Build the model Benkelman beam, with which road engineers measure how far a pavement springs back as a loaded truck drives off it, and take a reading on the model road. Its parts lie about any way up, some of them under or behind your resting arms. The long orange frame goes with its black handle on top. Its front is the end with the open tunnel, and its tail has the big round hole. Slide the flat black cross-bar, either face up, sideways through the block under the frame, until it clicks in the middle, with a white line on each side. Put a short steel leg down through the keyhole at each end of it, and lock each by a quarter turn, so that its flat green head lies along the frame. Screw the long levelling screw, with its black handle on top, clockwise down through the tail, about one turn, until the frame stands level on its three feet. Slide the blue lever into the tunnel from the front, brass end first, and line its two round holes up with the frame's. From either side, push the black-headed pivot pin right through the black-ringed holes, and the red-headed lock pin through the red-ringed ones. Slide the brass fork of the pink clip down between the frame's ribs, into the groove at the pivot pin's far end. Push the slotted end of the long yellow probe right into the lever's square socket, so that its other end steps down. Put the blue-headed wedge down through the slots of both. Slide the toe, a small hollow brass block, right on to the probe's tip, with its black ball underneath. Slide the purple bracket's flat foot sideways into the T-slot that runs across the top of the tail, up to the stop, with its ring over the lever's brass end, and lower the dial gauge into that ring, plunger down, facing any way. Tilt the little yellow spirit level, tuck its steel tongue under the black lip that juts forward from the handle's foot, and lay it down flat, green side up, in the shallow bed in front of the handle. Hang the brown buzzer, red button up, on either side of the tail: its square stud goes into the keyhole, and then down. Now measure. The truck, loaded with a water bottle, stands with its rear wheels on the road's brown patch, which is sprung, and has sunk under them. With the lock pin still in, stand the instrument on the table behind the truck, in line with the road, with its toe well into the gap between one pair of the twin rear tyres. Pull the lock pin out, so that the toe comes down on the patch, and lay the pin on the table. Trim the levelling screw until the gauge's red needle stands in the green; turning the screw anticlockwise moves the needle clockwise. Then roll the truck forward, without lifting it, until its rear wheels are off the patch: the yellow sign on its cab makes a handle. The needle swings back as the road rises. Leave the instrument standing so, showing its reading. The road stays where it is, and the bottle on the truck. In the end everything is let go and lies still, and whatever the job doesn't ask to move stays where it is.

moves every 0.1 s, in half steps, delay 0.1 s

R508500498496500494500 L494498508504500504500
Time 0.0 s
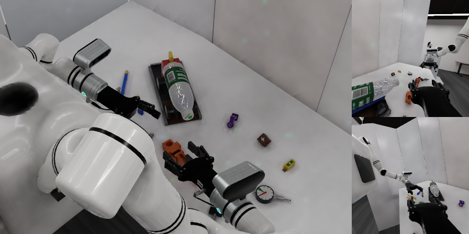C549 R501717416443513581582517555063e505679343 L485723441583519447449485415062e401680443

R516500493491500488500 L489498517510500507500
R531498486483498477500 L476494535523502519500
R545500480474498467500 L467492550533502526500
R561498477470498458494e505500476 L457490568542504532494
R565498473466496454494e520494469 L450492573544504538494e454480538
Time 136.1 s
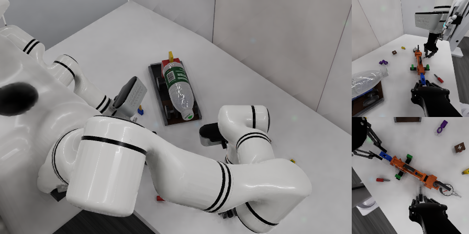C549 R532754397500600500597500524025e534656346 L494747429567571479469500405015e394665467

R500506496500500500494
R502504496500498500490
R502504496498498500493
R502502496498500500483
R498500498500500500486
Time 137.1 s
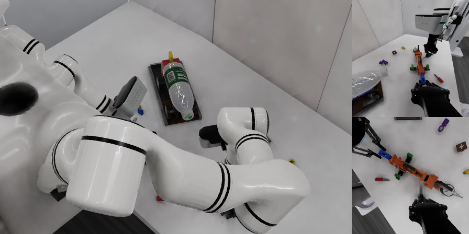C549 R532756397500600500597500524011e534656346 L494747429567571479469500405015e394665467

hold
hold
R500490500
R500482500
R499460490498502500490
R497444484498506500490
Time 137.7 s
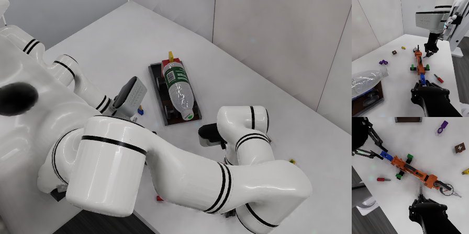C549 R531753397500600500597500524011e534656344 L494747429567571479469500405015e394665467

R486440455500518500490
R472444423500528500490
R443470437498538500490
R417490476498546498490e467548490
R393512532500540500490e448574545
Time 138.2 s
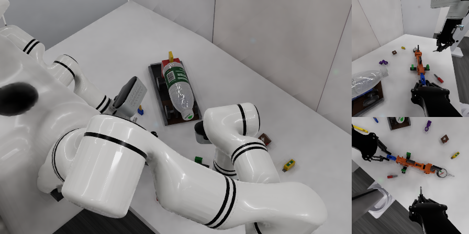C549 R522741386500600500600500497011e535654336 L494747429567571479469500405015e394665467

R391528566500534502490
R404534587502524502490
R419534592502516502490
R452522579502510502490
R473510565
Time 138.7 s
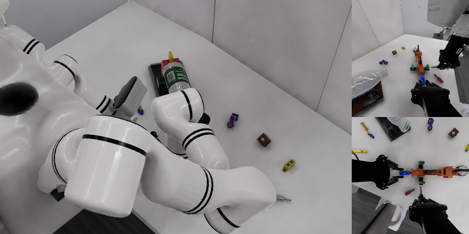C549 R501749402499600499595501470011e522667352 L494747429567571479469500405015e394665467

R496502542
R499498528
R501498512
R496498506
R496498504
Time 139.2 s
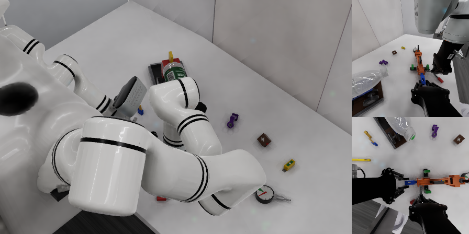C549 R500750409499600500595501469011e520667359 L494747429567571479469500405015e394665467

R496498502
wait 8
R500500502
R500502502500502498490 L500502500
hold
R502502500e510490505
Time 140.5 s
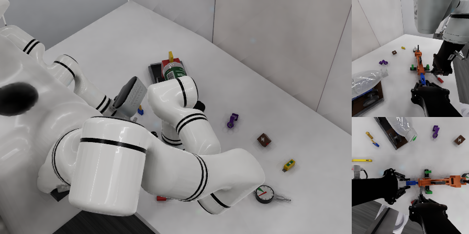C549 R499750410499600500595501469011e519667360 L494747429567571478469500405015e394665467

R504502502e512488505 L500504502
R508500508
R504500508
R501500510
R499500512
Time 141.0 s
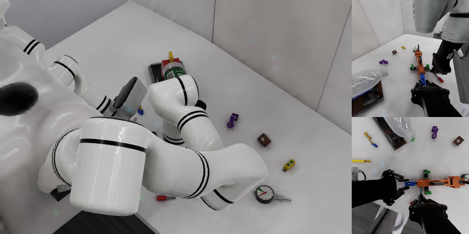C549 R501750411500600500595500469011e520666361 L494748429567571479470500405015e394665466

R499500516
R501500520
R503500526e507482522
R505500528e507480526
R509500526
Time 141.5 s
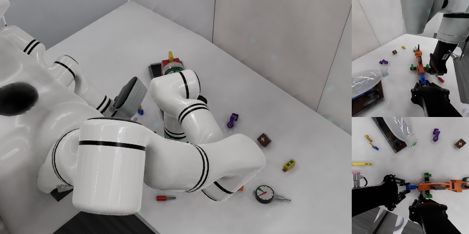C549 R501750414499600499595501469011e520664365 L494748429567571479470500405015e394665466

R511500527 L500498496
R507500520 L500498496
R503500510
R500500504
hold
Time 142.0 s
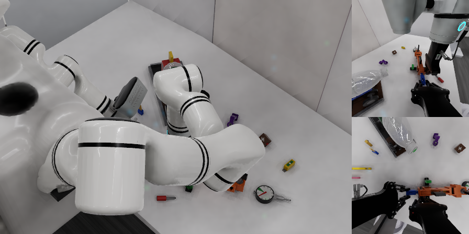C549 R502750418500600500595500469011e520662368 L494748429567571479469500405015e394665466

hold
hold
hold
hold
hold
hold
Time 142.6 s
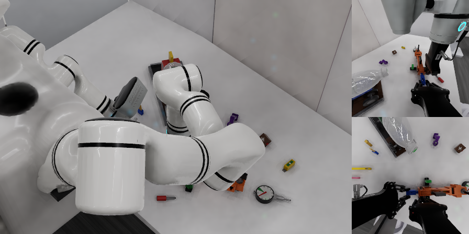C549 R502750418500600500595500469011e520662368 L494748429567571479469500405015e394665466

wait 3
R502500502500500500514
hold
R500498500500500500505
R502498496
R502492496
R500488496
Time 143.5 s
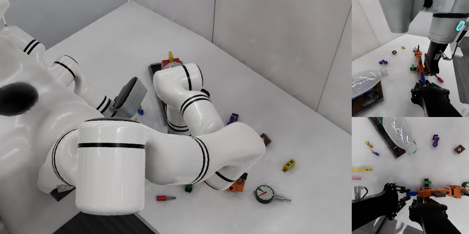C549 R503749419500600501595501469020e521661368 L494748429567571478469500405015e394665466

R500472498e516480505
R500458498e520476505
R504462498
R500500500
R500500500
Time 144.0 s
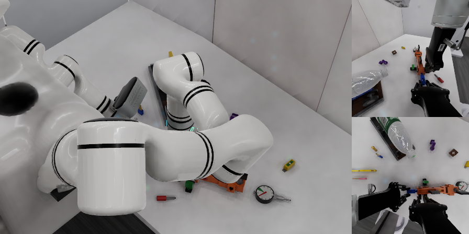C549 R503743419500600501595500469018e523658369 L494748429567571478469500405015e394665466

R496494500
R496494500
R500500496
R500500496
R495490490500514500509
R489478485500530500509
